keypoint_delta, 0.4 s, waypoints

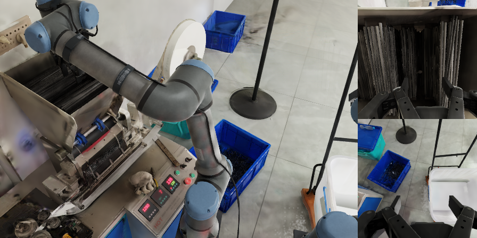R 653 691 774, 11 87 48, 98 0 -22, 88. L -395 655 892, -1 100 0, 83 1 -56, 66. Camera 1212, 0 70 72, 100 0 0

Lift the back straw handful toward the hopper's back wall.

L418514558489503507497497502
